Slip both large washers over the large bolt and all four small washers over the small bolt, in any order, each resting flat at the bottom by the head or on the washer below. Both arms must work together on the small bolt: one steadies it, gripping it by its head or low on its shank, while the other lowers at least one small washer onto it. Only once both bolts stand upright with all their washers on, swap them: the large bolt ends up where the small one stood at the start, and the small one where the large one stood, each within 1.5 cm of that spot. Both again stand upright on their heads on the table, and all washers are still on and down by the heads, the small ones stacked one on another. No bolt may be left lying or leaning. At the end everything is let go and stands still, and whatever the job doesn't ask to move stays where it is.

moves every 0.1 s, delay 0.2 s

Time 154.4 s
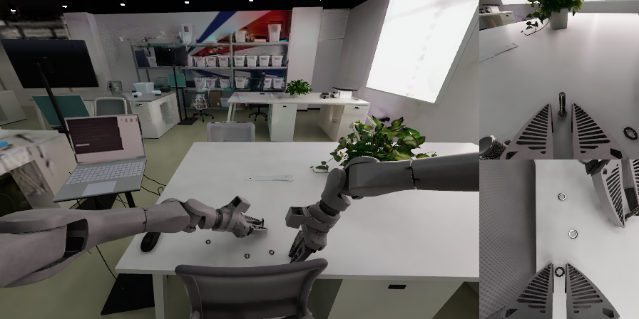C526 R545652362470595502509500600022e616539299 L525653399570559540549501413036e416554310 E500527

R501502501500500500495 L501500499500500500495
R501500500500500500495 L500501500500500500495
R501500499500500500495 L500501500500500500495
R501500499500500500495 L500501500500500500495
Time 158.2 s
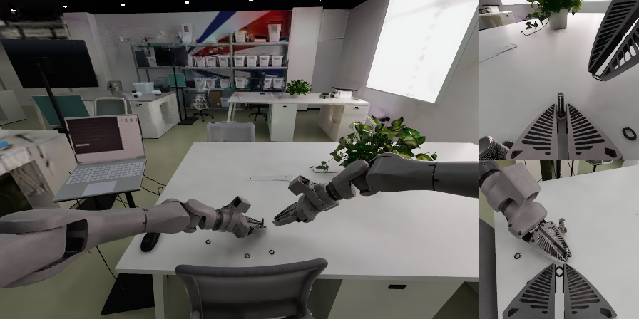C526 R533633389440574530544500590013e619546293 L525653399570559540549501413015e416554310 E500527

R486501512501503502500
R490501505
R494500503
R496500502
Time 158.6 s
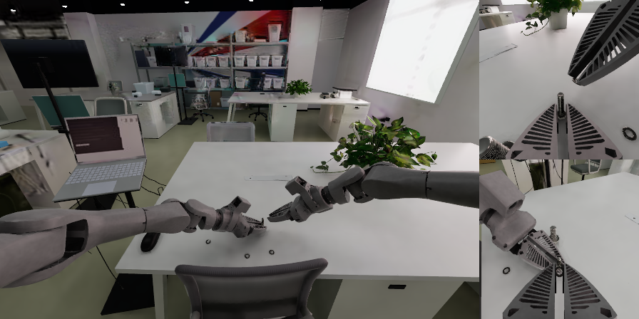C526 R529635394438571535550500587013e618549293 L525653399570559540549501413015e416554310 E500527

R497499502
R498499502
hold
hold
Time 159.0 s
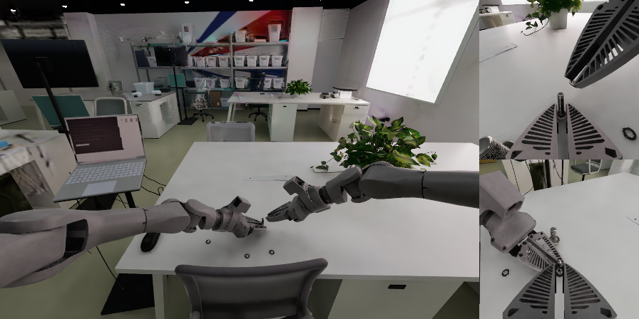C526 R528635395438571535550500587013e617549294 L525653399570559540549501413015e416554310 E500527

hold
hold
hold
hold
R498501501
